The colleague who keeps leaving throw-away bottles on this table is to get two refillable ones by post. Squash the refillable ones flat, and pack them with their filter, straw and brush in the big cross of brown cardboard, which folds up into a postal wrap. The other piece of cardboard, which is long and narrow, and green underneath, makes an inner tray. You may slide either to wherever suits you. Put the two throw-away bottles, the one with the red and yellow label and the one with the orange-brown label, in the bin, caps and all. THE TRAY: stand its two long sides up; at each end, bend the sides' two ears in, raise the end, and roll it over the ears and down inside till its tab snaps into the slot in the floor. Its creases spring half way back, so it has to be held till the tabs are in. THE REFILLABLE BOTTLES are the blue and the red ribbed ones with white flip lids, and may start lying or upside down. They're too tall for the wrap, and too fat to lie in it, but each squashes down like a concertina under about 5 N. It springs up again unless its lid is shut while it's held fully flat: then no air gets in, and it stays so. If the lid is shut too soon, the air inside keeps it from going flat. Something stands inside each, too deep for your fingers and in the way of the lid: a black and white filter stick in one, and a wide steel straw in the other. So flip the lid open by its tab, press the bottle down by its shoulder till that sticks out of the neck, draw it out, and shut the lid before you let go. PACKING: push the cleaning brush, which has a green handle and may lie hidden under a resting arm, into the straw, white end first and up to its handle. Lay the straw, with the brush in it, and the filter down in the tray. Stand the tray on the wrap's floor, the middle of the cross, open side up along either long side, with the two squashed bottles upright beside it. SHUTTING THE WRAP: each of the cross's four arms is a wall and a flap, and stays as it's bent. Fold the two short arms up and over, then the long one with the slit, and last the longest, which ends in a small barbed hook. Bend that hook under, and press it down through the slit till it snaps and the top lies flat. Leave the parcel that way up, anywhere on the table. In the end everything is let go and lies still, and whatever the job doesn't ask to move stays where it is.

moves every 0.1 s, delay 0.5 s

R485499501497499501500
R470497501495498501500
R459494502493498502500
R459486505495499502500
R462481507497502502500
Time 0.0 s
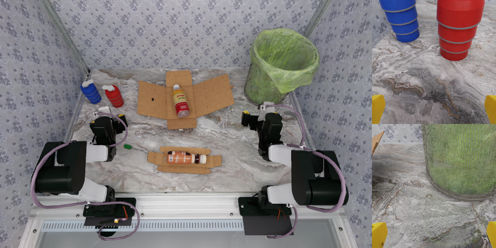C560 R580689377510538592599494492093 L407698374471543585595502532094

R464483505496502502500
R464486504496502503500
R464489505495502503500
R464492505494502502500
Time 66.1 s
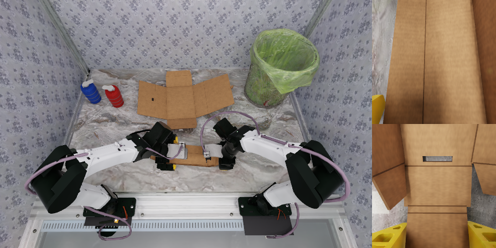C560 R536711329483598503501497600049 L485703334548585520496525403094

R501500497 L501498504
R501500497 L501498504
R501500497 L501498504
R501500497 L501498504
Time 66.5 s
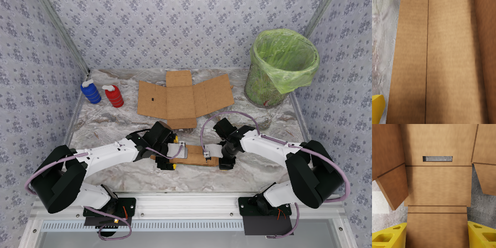C560 R536711329483598503501497600049 L485703334548585520496526403094

R501500497 L501498504
R500500497 L501499501504499499500
R500500497 L501500499507499499500
R500500497 L500501497510499499500
R500500498 L499501494512499499500
L498501490513499498500
R498500500 L498501486513498498500
R497500501 L497503485511498499500
R496500502 L495504485506498499500
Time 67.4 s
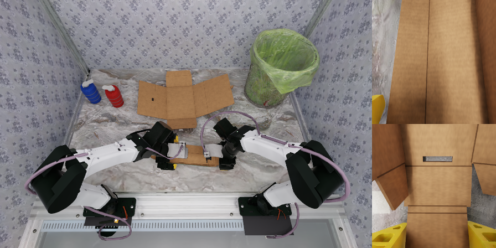C560 R536711328484599502502498600049 L486703334548585523495528404094

R496499504 L494504485
R496500504 L494505483
R496500504 L494505480
R496500504 L494506479
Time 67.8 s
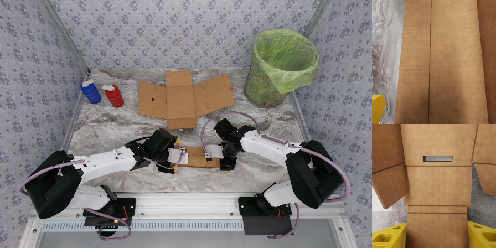C560 R537711327485599501500499600049 L487703332550580534495542409094

R497500505 L494507480
R497500505 L495508481496501501500
R498500505 L495509482496501501500
R498500505 L495509482495502500500
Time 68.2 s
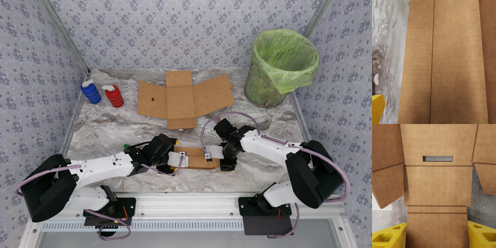C560 R537711327484599500499500600049 L486702332549578539497546411094

R498500505 L495509482495502500500
R498500505 L495509482495502500500
R499500505 L495509483495502501500
R501500505 L495510486495502502500
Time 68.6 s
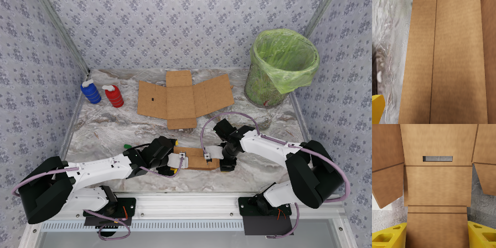C560 R536711326484599500499500600049 L486701331549577541498547412094

R503500505502502499490 L494511489496502503500
R503500504501502498490 L494509492496502503500
R504501503501502498490 L496507493497502503500
R504501503 L498504495497502502500
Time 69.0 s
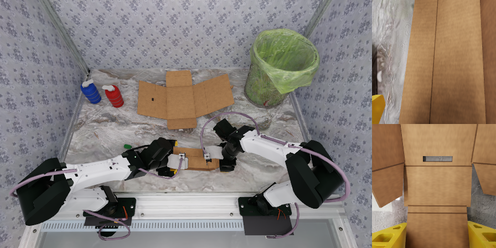C560 R535711326482598499498501600049 L486701329551576541500548412094

R504501503 L498504495498502502500
R504500503 L498504496498501502500
R503501502 L498503497
R503500502 L498502497
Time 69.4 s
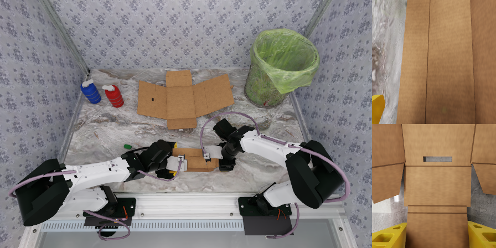C560 R535711327482598500498500600049 L485702328550577540500546411094

R502500502 L499501499
hold
hold
hold
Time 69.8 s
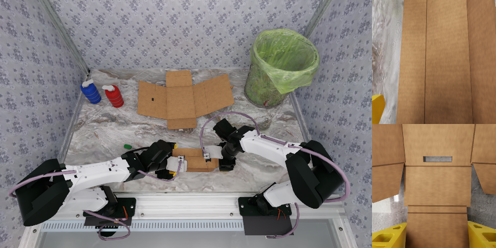C560 R535711327482598500498499600049 L485703327549578539499545411094

hold
hold
hold
hold
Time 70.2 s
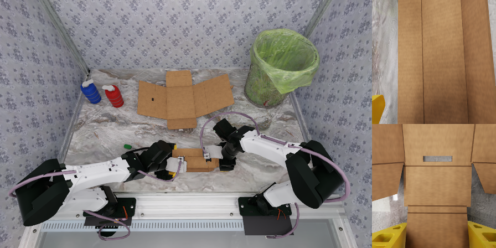C560 R536711327483599501498499600049 L485704327549579538498544410094

hold
hold
hold
L501495494498498500500
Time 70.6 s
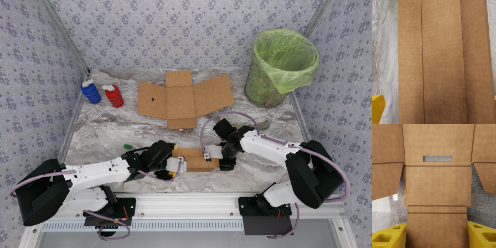C560 R536711327483599501499499600049 L485704327549579538498544410094

L502490488497496499500
L502485490490496499500
L501480498484496499500
L500481504479496500500
L498488503475497501500
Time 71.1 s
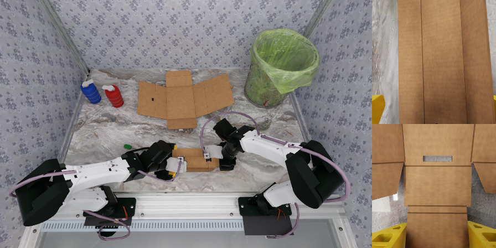C560 R536711327483599501499499600049 L485704326549579537498544410094

L496502501472499503500
L495512501469501504500
L496514503469502504500
L498511505470503502500
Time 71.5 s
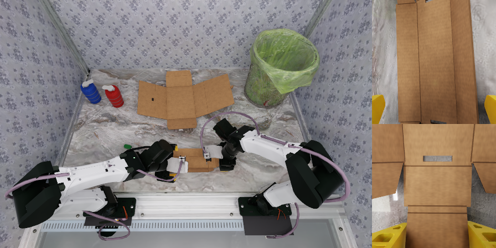C560 R536711327483599501499499600049 L486697326551581531500536407094

L499509505471504501500
L499508504471504500500
L498509503470504500500
L498508502470503500500
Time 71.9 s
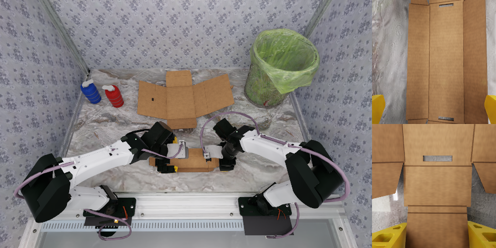C560 R536711327483599501499499600049 L486697330548587512504512401094

L497507495476503500500
L496505488482503500500
L495510483485503501500
L497516486486502501500
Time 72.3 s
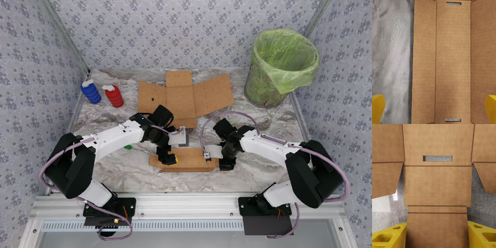C560 R536711327483599501499499600049 L487698337548587492504489401094

L497523490486501501500
L497526491486500501500
L497519493488500500500
L498512494491500500500
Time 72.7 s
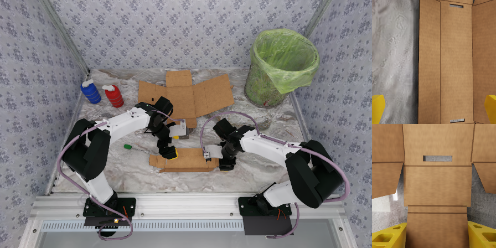C560 R536711327483599501499499600049 L487699338549585479502475403094

L499507490493500499500
L499506485494500500500
L498506480494500500500
L497506477494500500500
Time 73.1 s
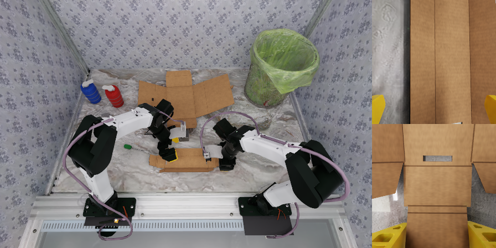C560 R536711327483599501499499600049 L486705337547584472502468405094

L499499478495500499500
L502492480497499498500
L502489481499499498500
L501490479500499498500
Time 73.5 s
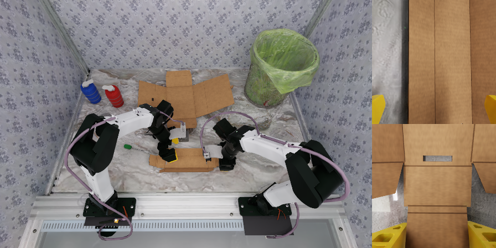C560 R536711327483599501499499600049 L486706336547583471502466406094

L500494479501499499500
L499499478501499500500
L498502478500499501500
R499500502 L498504477500499502500
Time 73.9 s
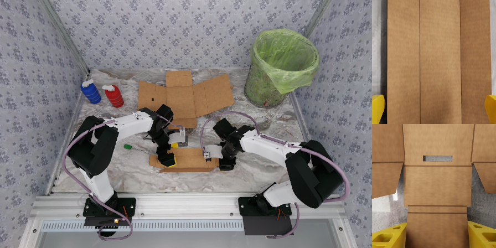C560 R536711327483599501499499600049 L485706331547583470501466406094

R499500502 L497505477499500502500
R498500503 L497505475499500502500
R498500503 L497505476498500502500
R499500503 L497505480497500502500
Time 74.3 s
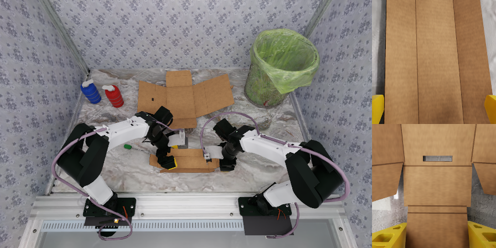C560 R536711326484599499497500600049 L486703329549584477501473404094

R499500503 L497504485496500502500
R499500503 L496505488495500502500
R499500502 L496506487495500502500
L496506487495500502500
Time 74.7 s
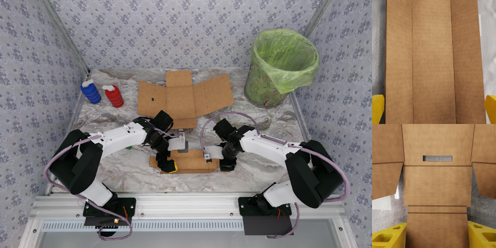C560 R536711326484599499498500600049 L486703326549585482501479402094

L497505488495500501500
L497503491495500501500
L498501493496500501500
L498501493496500501500
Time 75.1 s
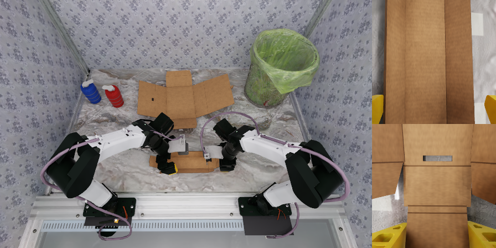C560 R536711327483599500499500600049 L486703325549586483502480402094

L498501493496500501500
L498501493496500501500
L498501494497500501500
L497501494497501501500
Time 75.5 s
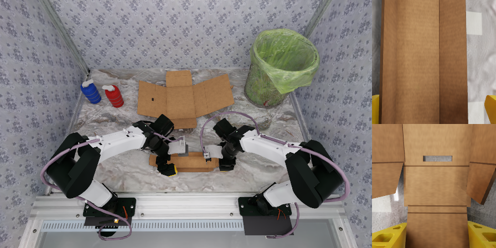C560 R536711327483599501500499600049 L486704324548586482502479402094

L498501494
L498501495
L498501497
L498501498
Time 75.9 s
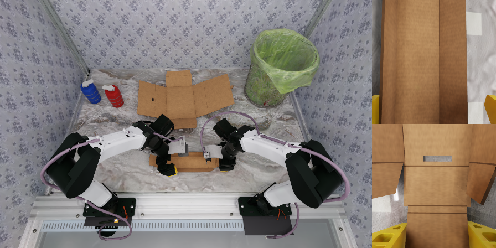C560 R536711327483599501499499600049 L486704324548586482502478402094

L498501498
L498501499
hold
hold
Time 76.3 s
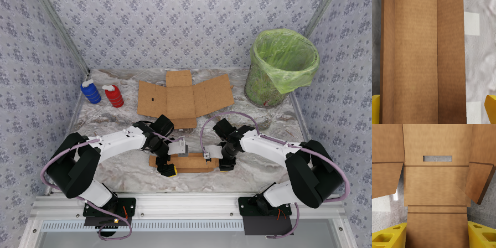C560 R535711327483599501498499600049 L486704323548585481502477403094

hold
hold
hold
hold
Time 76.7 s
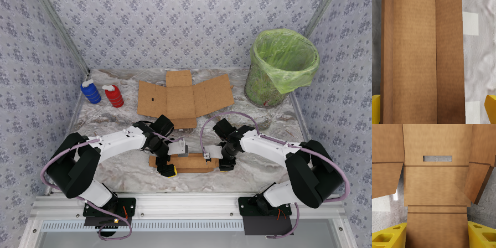C560 R535711327483599501498499600049 L486704322548585480502476403094

L499503500505499500500
L500505500511499500500
L500507500517499500500
L502507505522498500500
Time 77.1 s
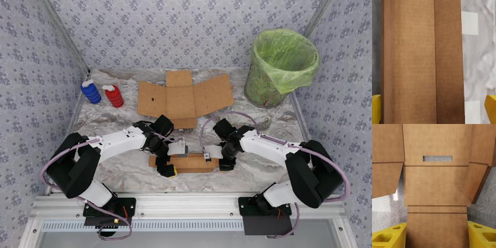C560 R535711327483599501498499600049 L486704322548585480501476403094

R501499502 L503507510523497499500
R501499502 L504506512524496499500
R501499502 L504504513518496499500
R501499503 L504502514512495499500
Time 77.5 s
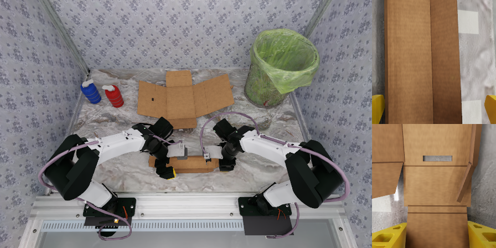C560 R535711326482598500498500600049 L485705319548586482499480402094

R501499502 L504499516507495498492
R501499502 L504499519506495498492
R501499502 L504499520506496498488
R501499502 L504499520505496498491
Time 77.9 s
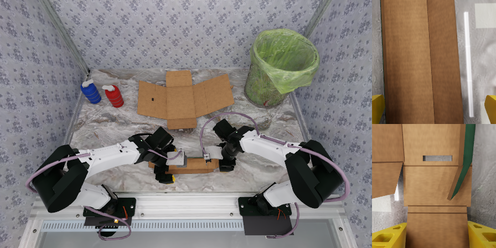C560 R535711326482598499498500600049 L484707319547588498497499400094

R501499502 L505498521504497498490
R501499502 L505498521502498499495
R501499502 L506498521501498499493
R500499502 L506497519500498499495
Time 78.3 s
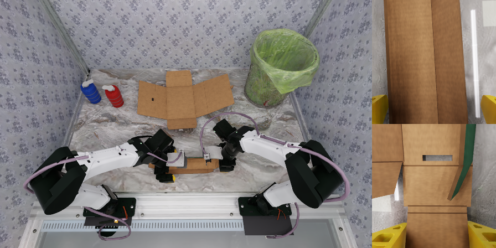C560 R535711326482598499498500600049 L484707320547588500499501400083

L505497519501498498491
L504498519502499499493
L504498519503499499491
L504498519503499499494
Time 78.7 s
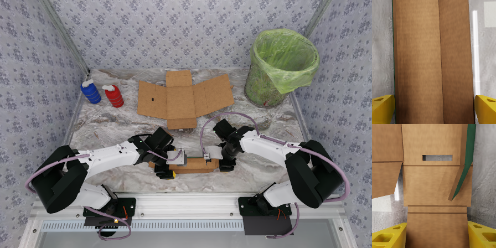C560 R536711326483599500499500600049 L485707322547588500500500400073

L504498518504499499500
L504498517504499499500
L504498516505499499500
L504498516505499499500
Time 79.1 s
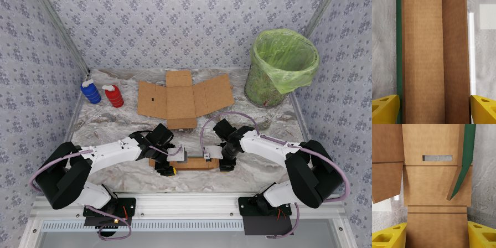C560 R536711327483599500499500600049 L485707323547588497500497400063

L504498516505498499500
L504498515505498499500
L504498515505498499500
L504498513504498499500
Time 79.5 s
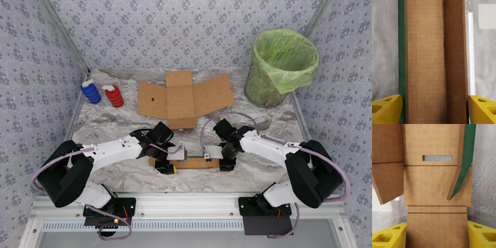C560 R536711327483599500500500600049 L485707324547588496500496400060

R499500498 L504498512504499499500
R499501497 L504498510504499499500
R499501497 L503498509504499499500
R499501497 L502498507504499499500
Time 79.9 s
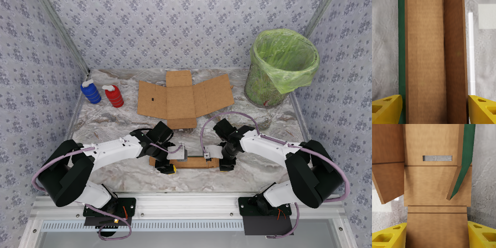C560 R536711327483599501500499600049 L485707325547588496500496400060

R499501497 L502498507504499499500
R499501497 L502499507504499499500
R499501497 L502499506504499499500
R499501497 L502498506503499499500
